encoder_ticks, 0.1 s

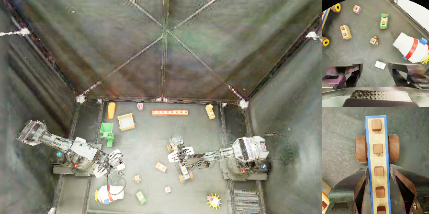R joints 6 6 31 -38 50 99, 59 -95 65, 46 18 -87, 37 -93 1, 31. L joints -18 -31 32 0 71 29, -74 223 228, -9 -29 -95, -69 71 -15, 51. Camera -219 11 1244, 44 0 -90, 3 -100 2
2114,2122,2398,1616,2614,3171,31,1843,1690,2409,2044,2859,2376,51

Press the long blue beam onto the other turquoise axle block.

2098,2131,2388,1616,2607,3157,0,1843,1690,2409,2044,2859,2376,52
